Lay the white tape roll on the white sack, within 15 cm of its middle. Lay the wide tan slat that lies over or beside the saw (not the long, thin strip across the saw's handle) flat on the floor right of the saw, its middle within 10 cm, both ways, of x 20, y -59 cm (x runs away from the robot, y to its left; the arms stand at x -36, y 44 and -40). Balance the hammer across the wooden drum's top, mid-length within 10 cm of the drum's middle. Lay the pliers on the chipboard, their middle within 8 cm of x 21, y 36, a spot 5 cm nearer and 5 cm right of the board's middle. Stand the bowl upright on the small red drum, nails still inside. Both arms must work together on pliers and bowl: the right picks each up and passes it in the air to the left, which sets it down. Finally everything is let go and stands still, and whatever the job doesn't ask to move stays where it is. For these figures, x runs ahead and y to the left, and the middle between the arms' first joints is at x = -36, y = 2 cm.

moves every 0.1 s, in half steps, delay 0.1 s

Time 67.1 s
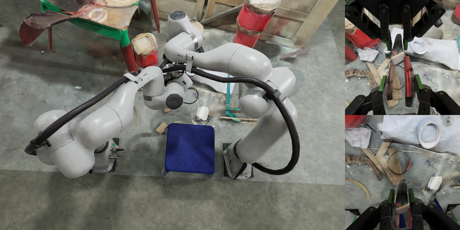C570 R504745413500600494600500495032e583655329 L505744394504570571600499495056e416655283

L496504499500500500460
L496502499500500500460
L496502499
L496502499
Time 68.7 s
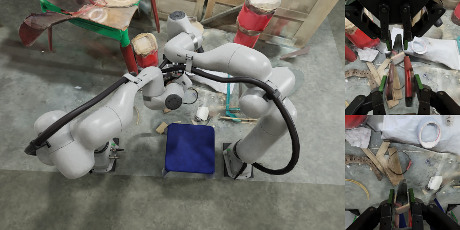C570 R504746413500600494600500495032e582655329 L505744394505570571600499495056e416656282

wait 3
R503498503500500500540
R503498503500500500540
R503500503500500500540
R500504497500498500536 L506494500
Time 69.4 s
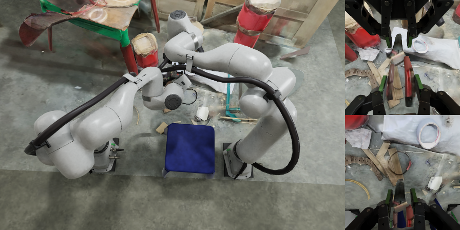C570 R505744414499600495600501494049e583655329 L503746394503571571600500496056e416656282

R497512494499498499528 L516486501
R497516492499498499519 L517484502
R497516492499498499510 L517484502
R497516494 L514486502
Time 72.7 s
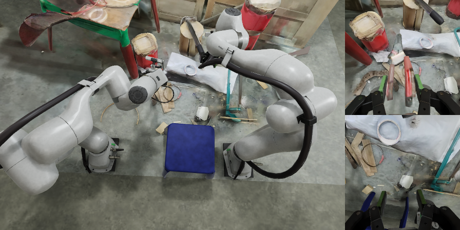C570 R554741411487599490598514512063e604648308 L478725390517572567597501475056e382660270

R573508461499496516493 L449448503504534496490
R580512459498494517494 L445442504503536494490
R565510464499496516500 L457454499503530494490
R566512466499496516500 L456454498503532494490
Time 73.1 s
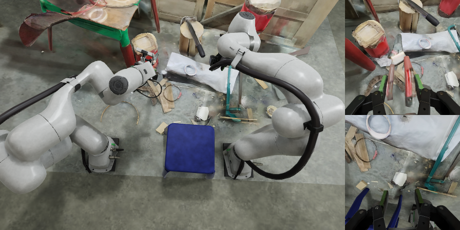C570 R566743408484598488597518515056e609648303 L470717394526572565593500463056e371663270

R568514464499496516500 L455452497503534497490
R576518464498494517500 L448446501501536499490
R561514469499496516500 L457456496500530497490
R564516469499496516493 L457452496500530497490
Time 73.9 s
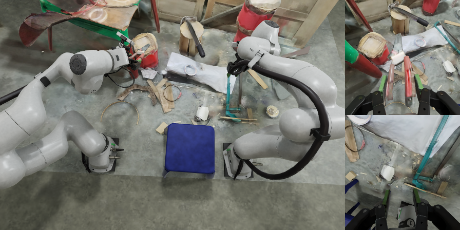C570 R587749402477596486594526521048e614648298 L454703398541571557581500441056e351672273

R565524470498494514500 L463442505499532499490
R573528467498494514500 L457436509500536497490
R559524470499496513500 L468446506500530497490
R564526471498494511493 L467446510500532497490
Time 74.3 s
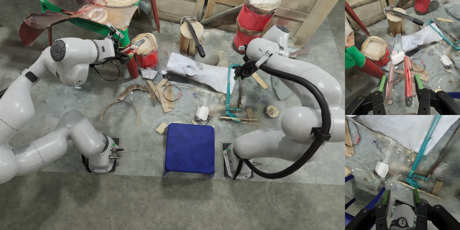C570 R599753399472595484592531524048e615648297 L445694401549571551572500430056e343677277

R565530473498494511493 L465444514499532499490
R575538474498492511495 L459438522499534499490
R564532477498494509500 L470448518500530497490
R565538478498494509500 L470452530500528497490
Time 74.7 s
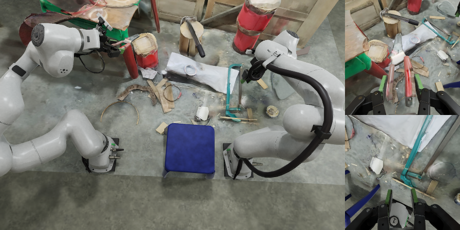C570 R609758397468593483590535527040e617648298 L437687404555571544563500422056e338679282

R567542480495494509500 L471456538499528499490
R575548479496494510500 L466454550499528499490
R563540484496494507500 L475460545499522499490
R566540487496494507493 L480466558499518499490
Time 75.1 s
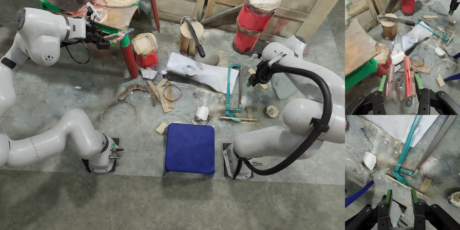C570 R618763394466592481588538529041e617648301 L431682408559571539555500417055e334680287

R569542492498494509494 L485472567499516501490
R579544493496494510493 L483474582499516501490
R566536498498496509500 L491480570499514501490
R566538498498498511500 L494484578499510501490
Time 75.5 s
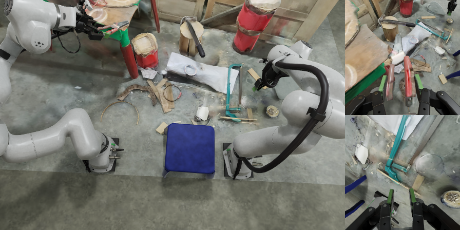C570 R630770391464591479585541533034e617649308 L425677418562570535550500413055e333678296

R568540499498496511500 L496488582499508501490
R575544498498496511500 L492490592497508503490
R564536498496498510500 L497494578497506503490
R566536498496496510494 L498492582499506501490
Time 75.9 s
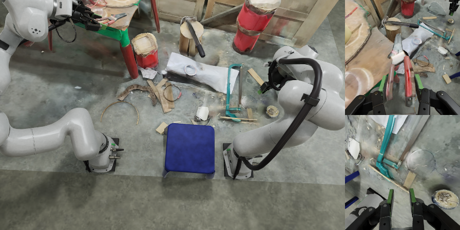C570 R640776389462590478583544535034e616650317 L421676429563570534548499412055e335675304

R568538497495496512494 L497492587
R575540495496496513495 L493494597e538462575
R562532497495496512500 L497494581e536466565
R566534495495496512500 L502512566
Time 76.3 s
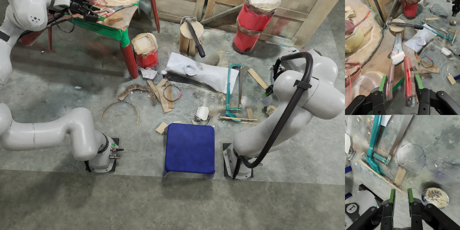C570 R650783387460588476580547538028e616653328 L418676440564569533548499412055e337672311

R568534497495496514500 L505528554499504504490
R576538496497496516500 L505542551
R564532498496498513500 L508536542
R565534500496496513493 L511532532
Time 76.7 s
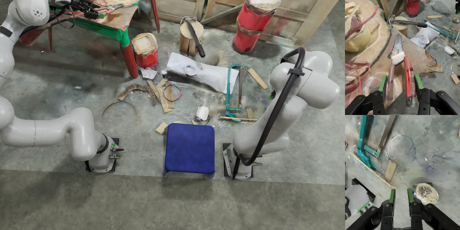C570 R661788385458587473577550539027e617658340 L416681446562571532547498412055e339670315

R564536501496496513493 L515528525
R571540502498496514495 L517528520
R558532504498498514500 L519526517
R562536503498496514500 L521528516
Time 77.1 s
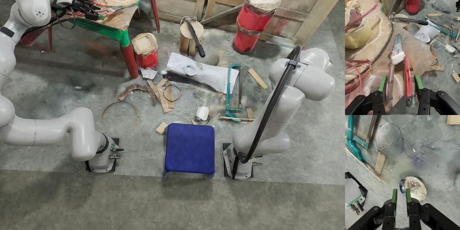C570 R671794383456585471574553541020e621665349 L416685447563572531547497412055e338671317

R567536504498496514500 L522530514
R568536505498496514500 L520530513
R563534505499498513500 L518524513
R554530506499498513500 L516516512
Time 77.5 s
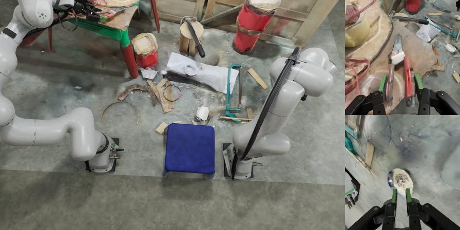C570 R681800381454583468571556543020e627672356 L416688447563572531546497412055e338671317

R533516511501500511500 L516512512506500500490
R516504515502502510500 L516508512506500500490
R504496520503504508500 L515510511506500500519
R498490520503504508500 L515510511506500500519
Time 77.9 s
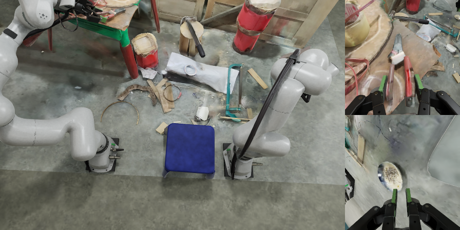C570 R686804380453581466569558544020e631677360 L417688448563571531547497412055e338671317

R495488517503504506500 L513510509504502501519
R497488516503504506500 L509510505501502501512
R499492510503504506500 L504510504
R500494506 L502508504
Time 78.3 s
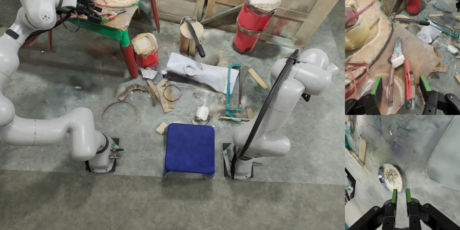C570 R685803382451581467568559544020e632678360 L418688448563570532546499411074e338671317

L500504503
hold
hold
R497502500
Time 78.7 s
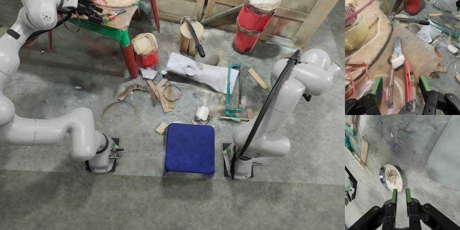C570 R685802382450580468568559543020e633678360 L418689449563571532546499411074e338671318

hold
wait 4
L490482491
L482466481
L475450472
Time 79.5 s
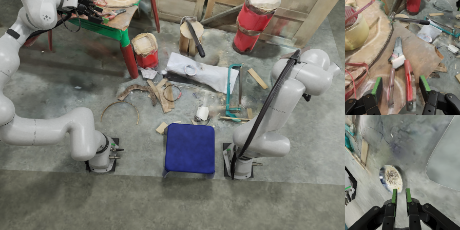C570 R685803382450580468567560543020e633678360 L418688449563570533546500411074e338671317

L470444462
L470446456
L474454457
L480462460
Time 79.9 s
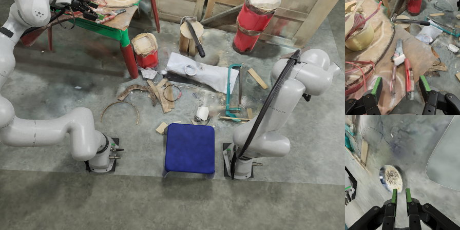C570 R685803382450580468567560543020e633678360 L414682447562571534546502411074e339670315

L488472465496500496500
L493476466496500496500
L493478466493500496500
L491478465493502496500
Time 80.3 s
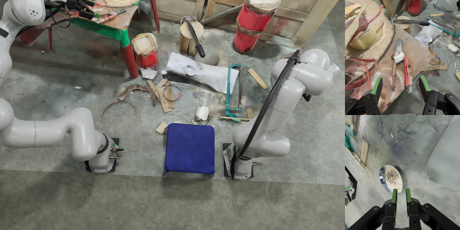C570 R685803383450580468567560544020e632678360 L412678445562571535547503412074e339670314

L490476467493502496500
L490476467493500496500
L493478466493500496500
L496484469493500496500
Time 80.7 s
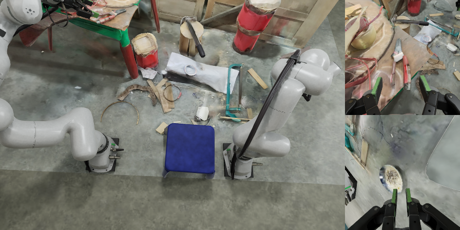C570 R685802383450580468568559544020e632678360 L411675444561571534547503412074e338671313

L497488470494500495500
L500490473494502495500
L500492473494502495500
L500492473494502495500
L500492473493502496500
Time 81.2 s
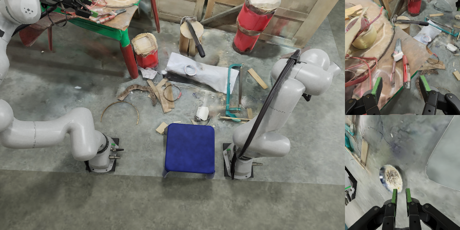C570 R685802383450580468568559543020e632678360 L411675443561571534547502412074e338671313

L500492476496500496500
L501494484
L500498492
L503504497
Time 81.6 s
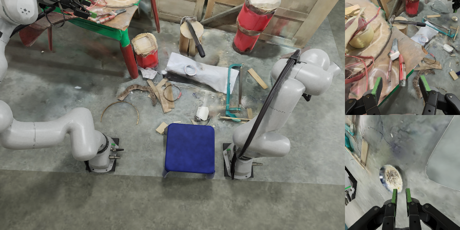C570 R685802383450580468568559543020e632678360 L410673441563571533547500411074e338671312

L504506498
L506506500
L503504500
hold
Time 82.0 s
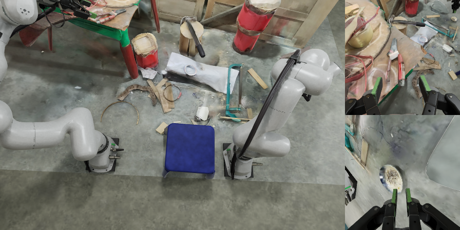C570 R685802382450580468568560543020e632678360 L411674440563571532546499411074e337671311

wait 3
R496512496
R494522492
R487534488
R481544485
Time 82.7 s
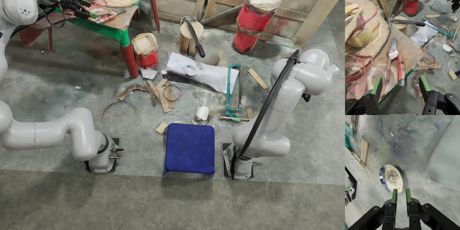C570 R684804381450580468568560543020e632678360 L411674440563571532546499411074e337671311

R477548487
R475548491
R477544495
R481540497
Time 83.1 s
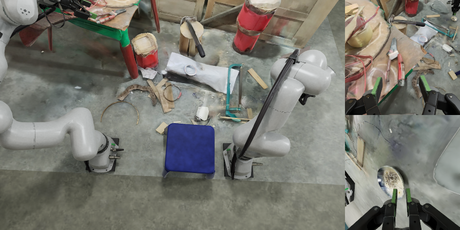C570 R681809378450580467568560542020e631678360 L411674440563571532546499411074e338671311

R489532501
R494524503
R499518507
R500514508
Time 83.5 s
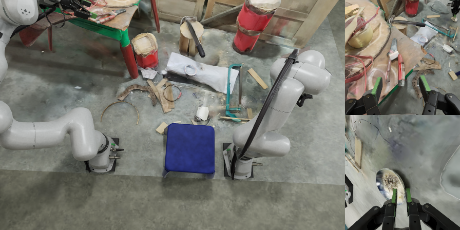C570 R679811377450580467568560542020e631678361 L411674440563571533547500412074e338671311

R502514510
R500514508
R502512507503500500480
R502510504500500500480
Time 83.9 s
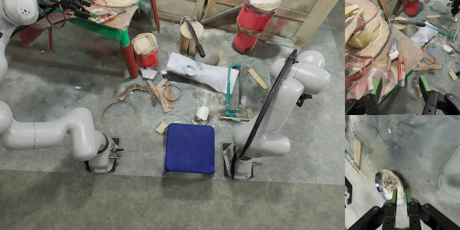C570 R679812378450581468568559543018e631679361 L411674440563571533547500412074e337671311

R503506503500500500482
R503502503500500500492
R503502503500500500494
R503502503500500500494
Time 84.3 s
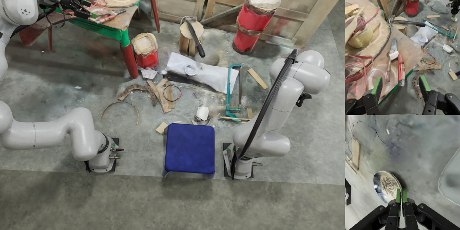C570 R679813378450581468568559543006e631679361 L411674440563571533547500412074e337671311

R503500503500500500494
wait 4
R503480503499500504494
R501460501496500507494
R501428501492500512494
R503398500490500518494
R504392496488500516495
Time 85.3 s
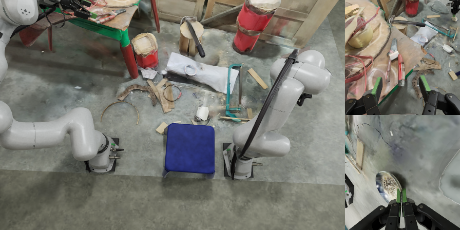C570 R679809379447578466565563543005e632679361 L411674440563571533547500412074e337671311

R504394493488502513495
R502418491489502509495
R499442489490502505495
R497458489490502502495
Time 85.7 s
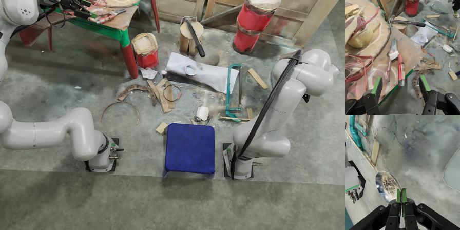C570 R680800380443575466562566543005e633677359 L411674440563571533547500412074e337671311

R495466487490502502495
R495468487490502502495
R495468487490502502495
R497472492492502500495
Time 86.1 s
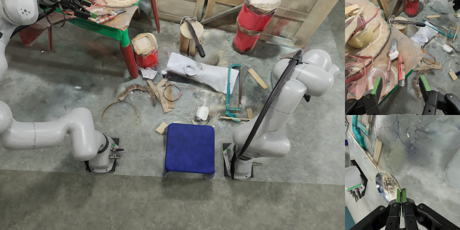C570 R679798379443573463561568541005e633677358 L411674440563571533547500412074e337671311

R498478496
R500486497
R500494500
hold
